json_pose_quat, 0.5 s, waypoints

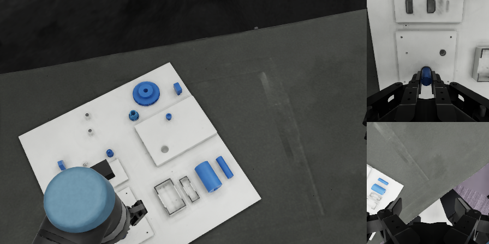R 325 -254 320, 1 -2 -100, -66 -75 0, 85. L 362 159 57, 0 0 -100, 28 -96 0, 15. Camera 239 64 777, 39 -10 -91, -24 -97 0
{"right": {"position": [0.325, -0.254, 0.320], "rotation": [0.006, 0.935, -0.356, 0.008], "gripper": 0.085}, "left": {"position": [0.362, 0.159, 0.057], "rotation": [0.001, 0.990, 0.143, 0.001], "gripper": 0.015}}

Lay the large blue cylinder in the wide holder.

{"left": {"position": [0.362, 0.159, 0.085], "gripper": 0.026}}
